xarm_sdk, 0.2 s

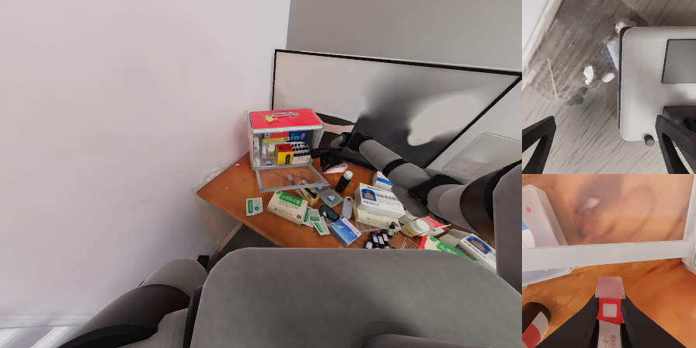R 599 -252 61, -3 16 -99, 99 13 -1, 15. L 140 290 -187, 9 0 -100, 0 -100 0, 89. Base. Camera 66 61 569, 70 0 -72, 1 -100 1
right.set_servo_cartesian([598.7, -251.9, 61.4, -179.6, -9.2, 97.6])
right.set_gripper_position(141)
left.set_servo_cartesian([139.6, 289.7, -186.7, -179.9, -5.1, -0.2])
left.set_gripper_position(839)
base.move(0.0, 0.0, 0.0)

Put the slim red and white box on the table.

right.set_servo_cartesian([592.1, -256.0, 35.9, -178.5, -9.0, 97.1])
right.set_gripper_position(0)
left.set_servo_cartesian([139.5, 289.8, -186.8, -179.9, -5.0, -0.2])
base.move(-0.1, -0.1, 0.0)
